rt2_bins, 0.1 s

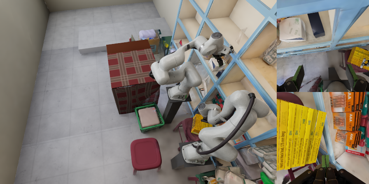R 251 -11 -196, 55 -16 -82, 82 -9 57, 0. L 246 369 291, 48 4 -88, 0 -100 -4, 88. Camera -555 -489 1264, 5 53 -85, 100 -9 0

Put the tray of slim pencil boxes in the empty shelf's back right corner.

0 137 126 122 124 132 127 255 128 128 128 128 128 128 0
